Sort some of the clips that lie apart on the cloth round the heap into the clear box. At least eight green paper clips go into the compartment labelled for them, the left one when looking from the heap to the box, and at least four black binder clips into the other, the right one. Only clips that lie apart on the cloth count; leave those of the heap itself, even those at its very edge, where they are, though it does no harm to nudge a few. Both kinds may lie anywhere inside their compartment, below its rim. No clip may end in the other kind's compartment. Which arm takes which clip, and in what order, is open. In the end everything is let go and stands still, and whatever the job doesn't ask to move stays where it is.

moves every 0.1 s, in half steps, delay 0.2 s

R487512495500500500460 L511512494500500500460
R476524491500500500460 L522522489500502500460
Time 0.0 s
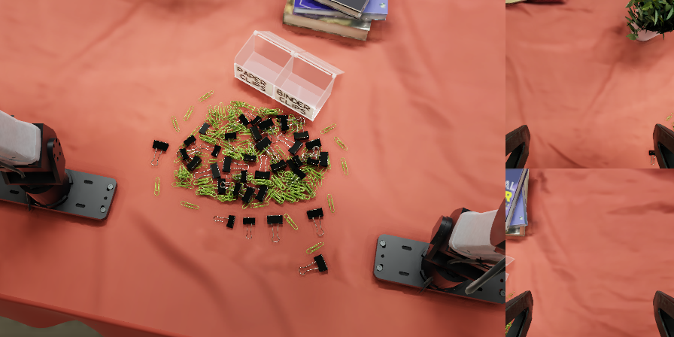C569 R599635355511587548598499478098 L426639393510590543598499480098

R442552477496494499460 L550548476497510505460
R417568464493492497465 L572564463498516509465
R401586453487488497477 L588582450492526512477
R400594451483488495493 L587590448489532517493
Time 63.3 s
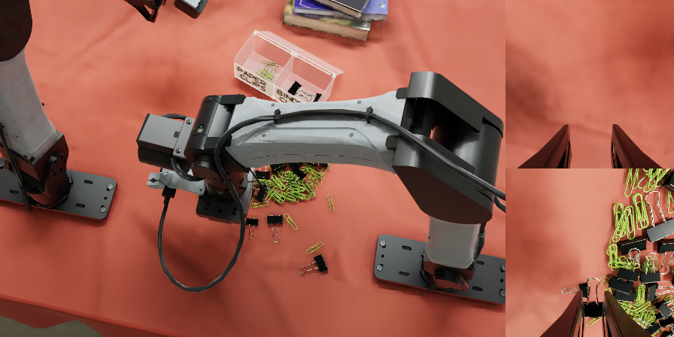C569 R495699315503600499522500598018 L463687391499600500462499407034

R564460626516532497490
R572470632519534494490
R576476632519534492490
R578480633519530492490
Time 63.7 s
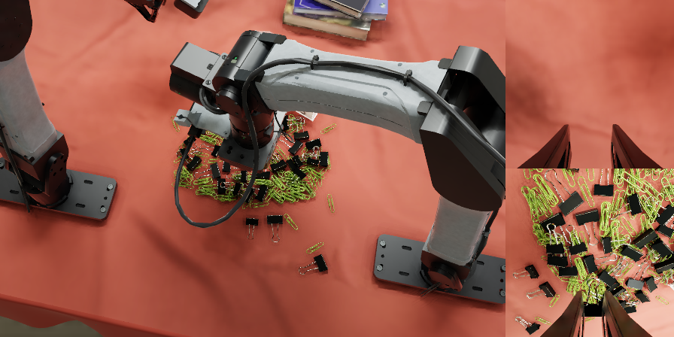C569 R506692335504600504541495591018 L463687391499600500462499407034

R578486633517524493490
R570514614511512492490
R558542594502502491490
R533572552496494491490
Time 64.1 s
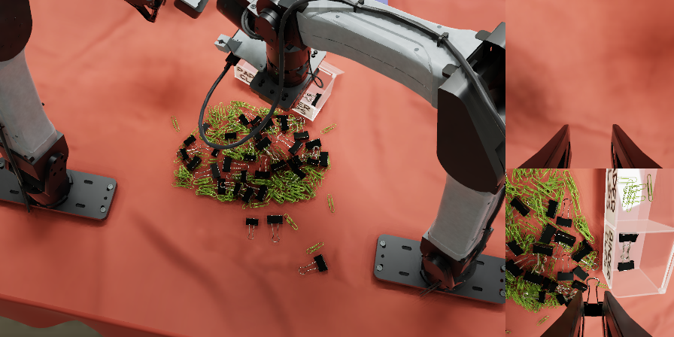C569 R519687357506599513558487580018 L463687391499600500462499407034

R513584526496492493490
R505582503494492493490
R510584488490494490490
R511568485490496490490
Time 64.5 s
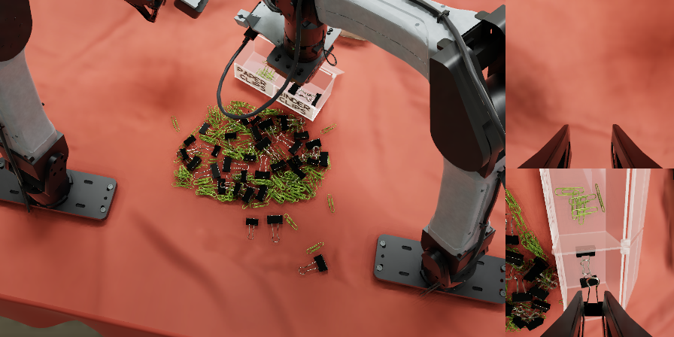C569 R521694366505599515557485580018 L463687391499600500462499407034

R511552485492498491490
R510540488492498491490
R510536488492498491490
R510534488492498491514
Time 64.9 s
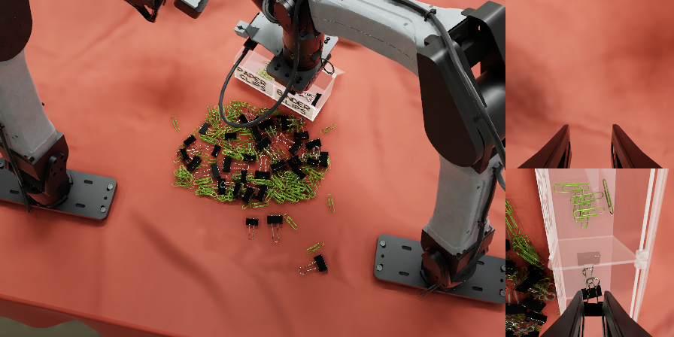C569 R522698365506599514557485581018 L463687391499600500463499407034

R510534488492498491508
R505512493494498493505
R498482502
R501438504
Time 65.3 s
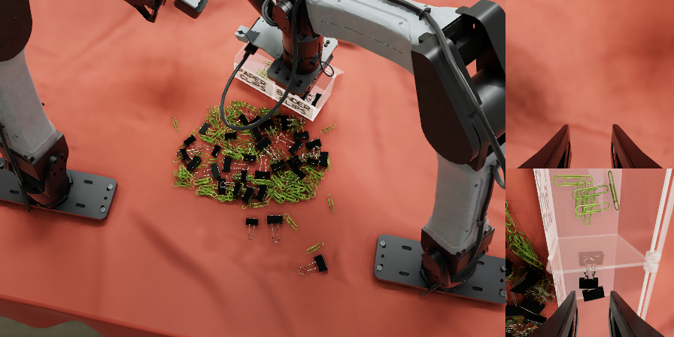C569 R523701364508599512556486582026 L463687391499600500463499407034

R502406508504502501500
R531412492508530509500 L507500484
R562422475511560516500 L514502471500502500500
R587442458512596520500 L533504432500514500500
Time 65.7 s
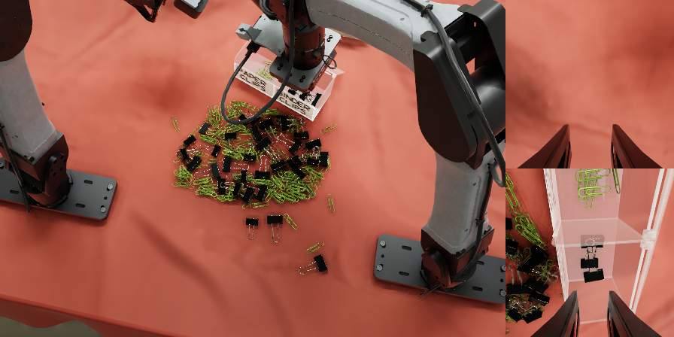C569 R525694363512599508556487582025 L463687391499600499463499407034

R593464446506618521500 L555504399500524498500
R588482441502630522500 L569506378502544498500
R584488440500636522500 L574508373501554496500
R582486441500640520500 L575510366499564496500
